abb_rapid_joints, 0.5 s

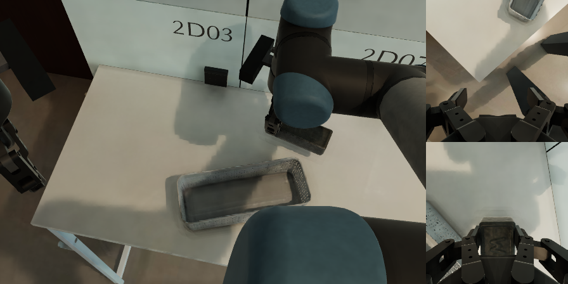R joints -177 -63 97 -124 -90 -71, 606 -81 74, -1 0 -100, 96 -27 -1, 44. L joints -203 -116 116 -90 -91 19, 334 248 299, 0 -2 -100, -67 -74 1, 85. Camera 160 -35 754, 47 10 -88, 20 -98 0
T_ROB_R: MoveAbsJ [-176.6,-63.1,97.4,-123.8,-89.9,-70.8], vmax, fine, tool0;
T_ROB_R: g_MoveTo 44.3;
T_ROB_L: MoveAbsJ [-203.3,-115.8,115.8,-90.3,-90.9,18.8], vmax, fine, tool0;
T_ROB_L: g_MoveTo 84.9;

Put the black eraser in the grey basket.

T_ROB_R: MoveAbsJ [-176.6,-64.9,96.2,-121.2,-89.9,-70.8], vmax, fine, tool0;
T_ROB_R: g_MoveTo 4.9;
